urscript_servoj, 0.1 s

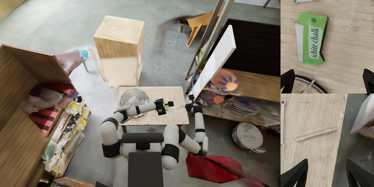R joints 17 53 26 -113 25 60 -33, 424 -446 121, 49 10 -87, 19 -98 0, 49. L joints -36 -9 -70 -82 6 72 -18, 398 -194 144, 24 -25 -94, -97 -16 -20, 89. Camera -158 27 1344, 51 -2 -86, -1 -100 2
servoj([0.2980, 0.9288, 0.4460, -1.9735, 0.4409, 1.0445, -0.5838]) # right
rq_move(116) # right
servoj([-0.6259, -0.1625, -1.2219, -1.4278, 0.1133, 1.2623, -0.3120]) # left
rq_move(3) # left

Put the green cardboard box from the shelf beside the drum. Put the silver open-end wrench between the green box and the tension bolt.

rq_move(114) # right
servoj([-0.6182, -0.1466, -1.2262, -1.4853, 0.1249, 1.3146, -0.2807]) # left
rq_move(0) # left
